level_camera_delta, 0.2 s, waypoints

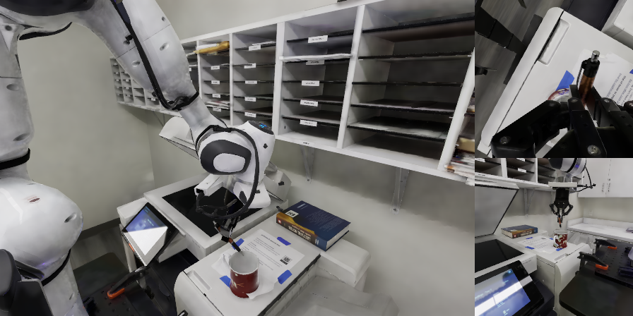R -37 442 563, -27 96 9, 32 0 95, 14. Camera 616, 0 34 94, 100 1 0

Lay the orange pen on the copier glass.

R478509533498493484486
